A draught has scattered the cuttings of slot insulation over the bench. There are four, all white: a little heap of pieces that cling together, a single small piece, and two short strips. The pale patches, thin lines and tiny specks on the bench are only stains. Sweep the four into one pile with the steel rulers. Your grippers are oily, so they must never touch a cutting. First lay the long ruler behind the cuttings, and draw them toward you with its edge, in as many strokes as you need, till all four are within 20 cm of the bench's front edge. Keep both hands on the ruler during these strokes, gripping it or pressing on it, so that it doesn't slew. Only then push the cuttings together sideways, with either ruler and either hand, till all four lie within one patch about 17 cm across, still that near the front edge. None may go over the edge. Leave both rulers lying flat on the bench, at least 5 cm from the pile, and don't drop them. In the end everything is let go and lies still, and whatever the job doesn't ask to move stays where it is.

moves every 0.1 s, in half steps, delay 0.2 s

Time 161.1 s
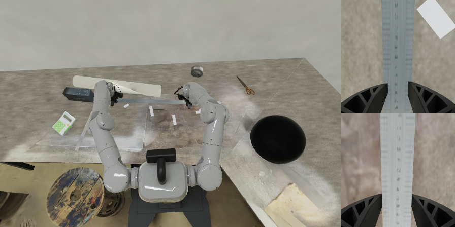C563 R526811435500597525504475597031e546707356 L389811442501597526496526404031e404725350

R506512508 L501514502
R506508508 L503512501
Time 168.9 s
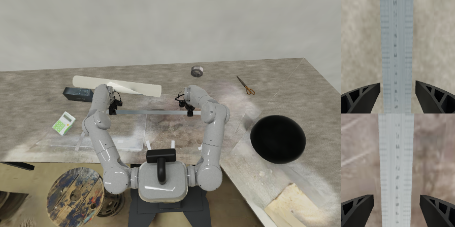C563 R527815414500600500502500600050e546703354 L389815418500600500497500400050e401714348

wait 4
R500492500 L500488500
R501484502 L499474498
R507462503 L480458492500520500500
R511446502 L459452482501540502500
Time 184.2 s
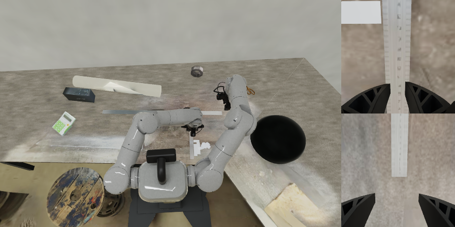C563 R586787411500600500502500600050e570693339 L526815377500600508400500502025e460711348

L420492505
L420498505
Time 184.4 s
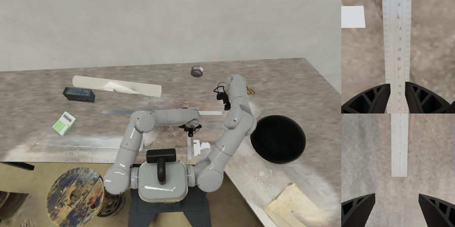C563 R586787411500600500502500600050e570693339 L520814377500600507400500502025e455708349

L442504503e448490508
L463506503e467500508
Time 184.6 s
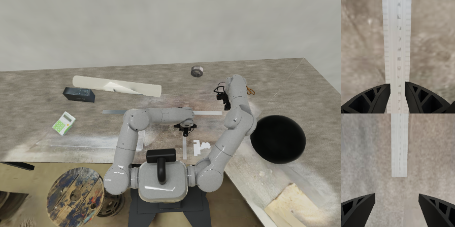C563 R586787411500600500502500600050e570693339 L514814377500600508400500502025e450706350

L488506496499500498520
L498502497499500498521
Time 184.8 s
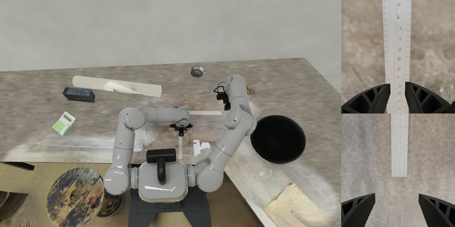C563 R586787411500600500502500600050e570693339 L508814378500600508400500502025e445705351

L502500499500500500517
hold
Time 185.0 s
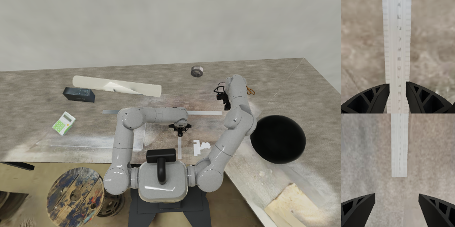C563 R586787411500600500502500600050e570693339 L507815378500600508400500502042e444705351

hold
hold
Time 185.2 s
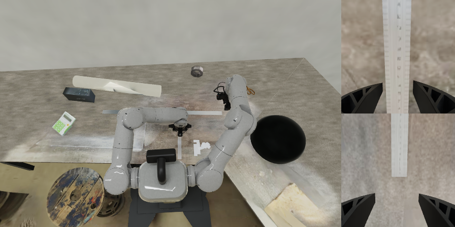C563 R586787411500600500502500600050e570693339 L507815378500600508400500502044e444705351

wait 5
L499490498490500499500
L499480498481500501500
L493458507490498499500
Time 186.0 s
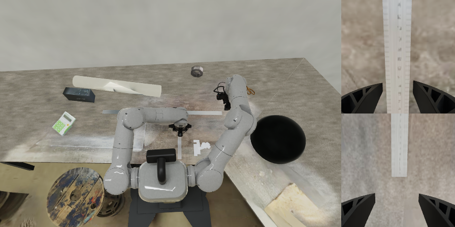C563 R586787411500600500502500600050e570693339 L507814377500600505400500503044e444705351

L487440506
L464420504
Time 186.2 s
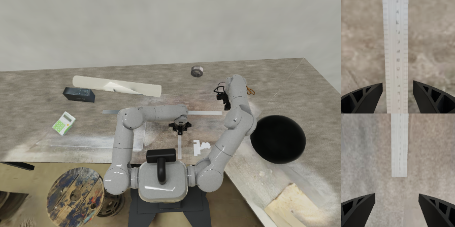C563 R586787411500600500502500600050e570693339 L507812377499600500400499502044e444705351

L447412507
L442424510
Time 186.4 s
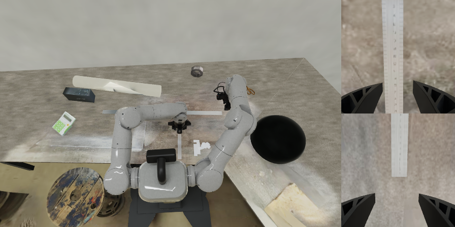C563 R586787411500600500502500600050e570693339 L504804377500600499400500502044e439700350

L448438508
L462460504
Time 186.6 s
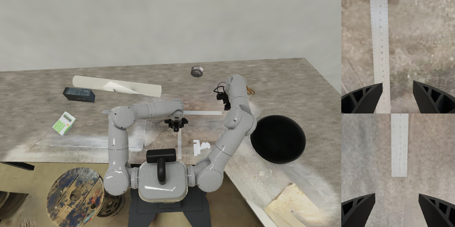C563 R586787411500600500502500600050e570693339 L499797377500600500400500502044e435696348

L476472504
L488488501
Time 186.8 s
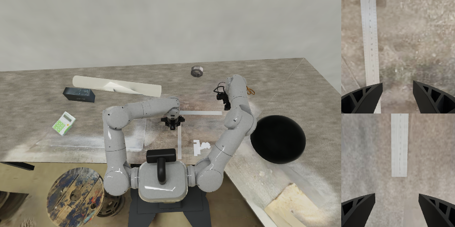C563 R586787411500600500502500600050e570693339 L495792378500600500400500502044e430693347

L496494501
hold
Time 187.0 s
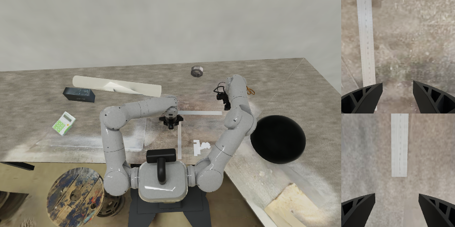C563 R586787411500600500502500600050e570693339 L493790378500600500400500502044e428692346

hold
hold
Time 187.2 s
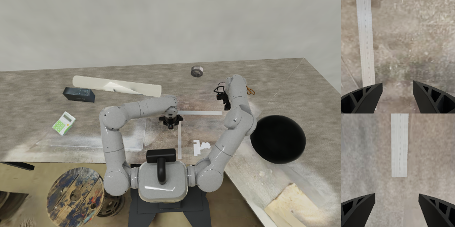C563 R586787411500600500502500600050e570693339 L492790378500600500400500502044e428692346

hold
hold
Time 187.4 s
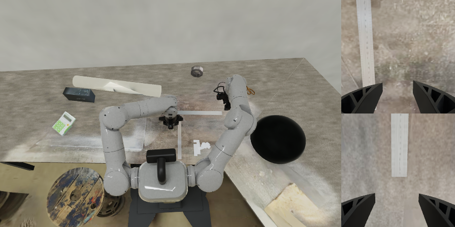C563 R586787411500600500502500600050e570693339 L492790378500600500400500502044e428692346

hold
hold
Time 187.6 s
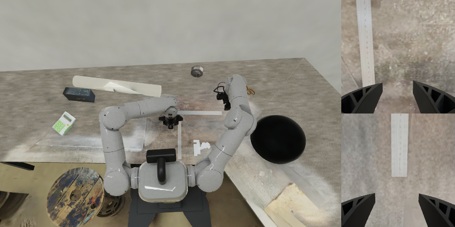C563 R586787411500600500502500600050e570693339 L492790378500600500400500502044e428691346

hold
hold
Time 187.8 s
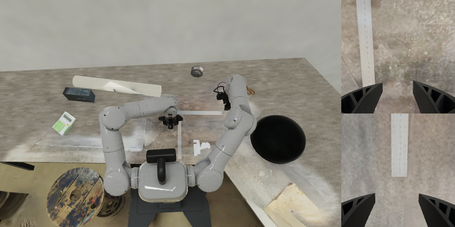C563 R586787411500600500502500600050e570693339 L492790378500600500400500502044e428691346

hold
hold
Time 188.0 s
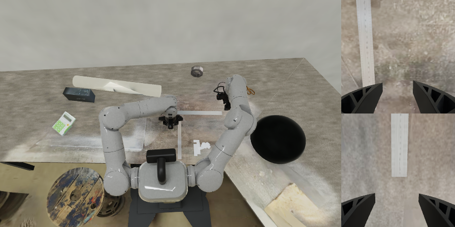C563 R586787411500600500502500600050e570693339 L492790378500600500400500502044e428691346

hold
hold
